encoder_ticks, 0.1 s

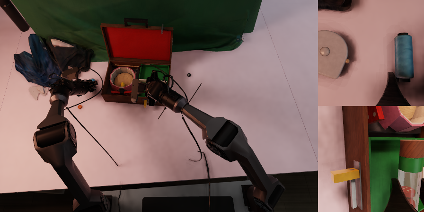R joints 46 136 -123 -21 52 -30, 463 81 100, 56 16 -81, 82 -17 54, 28. L joints 18 124 -89 -29 36 24, 515 369 42, 49 -16 -86, 14 -96 26, 38. Camera -2 56 903, 42 -1 -91, -7 -100 -2
2568,3597,644,1812,2635,1706,28,2248,3464,1035,1723,2455,2321,38

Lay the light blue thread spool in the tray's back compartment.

2562,3639,591,1826,2689,1679,21,2249,3448,1030,1717,2447,2323,39
